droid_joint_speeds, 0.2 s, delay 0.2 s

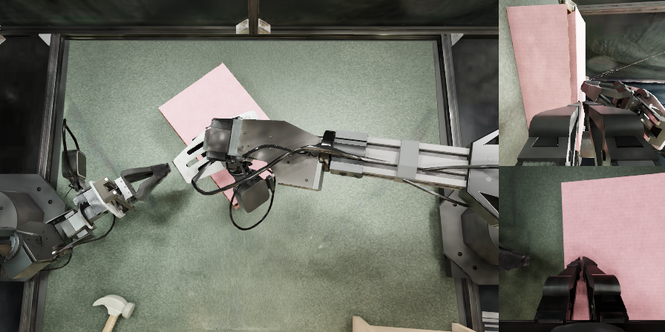R joints -12 30 -14 -11 54 -130, 147 85 104, 19 32 -93, 59 -79 -15, 0. L joints -13 14 75 130 82 93, 99 157 107, 62 -77 -14, 8 -12 99, 0. Camera -1 2 712, 18 1 -98, 1 -100 0

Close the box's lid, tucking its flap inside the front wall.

[0.00, 0.01, 0.05, -0.01, -0.06, 0.01, 1.00, 0.01, 0.01, 0.00, 0.01, 0.00, -0.01, 1.00]
